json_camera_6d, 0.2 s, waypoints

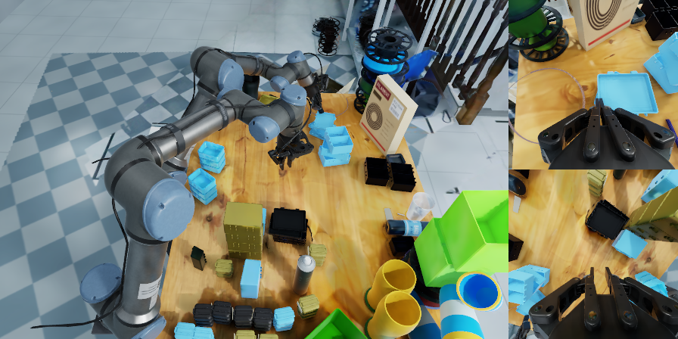R 110 -16 1204, 0 64 77, -92 31 -26, 25. L 325 -285 1663, 48 67 57, -28 73 -62, 2. Camera 1159, 0 -64 -77
{"right": {"position": [0.110, -0.016, 1.204], "rotation": [0.403, 0.702, -0.588, -0.915, 0.306, -0.262], "gripper": 0.025}, "left": {"position": [0.325, -0.285, 1.663], "rotation": [0.830, -0.142, -0.539, -0.278, 0.732, -0.622], "gripper": 0.002}}

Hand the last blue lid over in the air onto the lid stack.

{"right": {"position": [0.110, -0.016, 1.204], "rotation": [0.404, 0.701, -0.587, -0.915, 0.307, -0.263], "gripper": 0.024}, "left": {"position": [0.325, -0.281, 1.668], "rotation": [0.830, -0.143, -0.539, -0.279, 0.731, -0.623], "gripper": 0.000}}
